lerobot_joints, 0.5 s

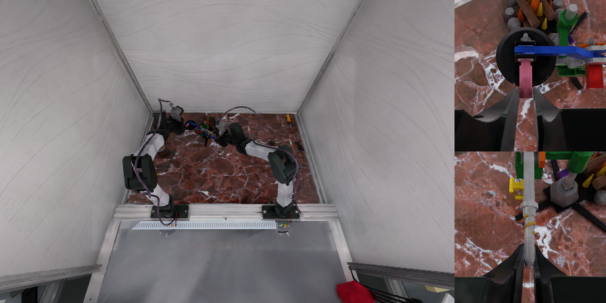R joints 36 110 70 15 -19 -12, 403 57 134, 49 78 -39, 86 -51 5, 8. L joints 2 94 68 -6 30 16, 462 254 182, 76 -46 -46, -51 -86 2, 13. Camera -178 4 964, 51 -1 -86, 0 -100 1
{"right_j1.pos": 36.3, "right_j2.pos": 109.6, "right_j3.pos": 70.4, "right_j4.pos": 14.7, "right_j5.pos": -19.3, "right_j6.pos": -11.5, "right_grip.pos": 9, "left_j1.pos": 2.0, "left_j2.pos": 94.1, "left_j3.pos": 67.6, "left_j4.pos": -5.6, "left_j5.pos": 29.6, "left_j6.pos": 15.8, "left_grip.pos": 14}

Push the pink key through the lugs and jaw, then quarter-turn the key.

{"right_j1.pos": 36.3, "right_j2.pos": 109.6, "right_j3.pos": 70.4, "right_j4.pos": 14.8, "right_j5.pos": -19.2, "right_j6.pos": -11.3, "right_grip.pos": 0, "left_j1.pos": -0.6, "left_j2.pos": 90.8, "left_j3.pos": 62.2, "left_j4.pos": -0.3, "left_j5.pos": 23.8, "left_j6.pos": 21.5, "left_grip.pos": 0}
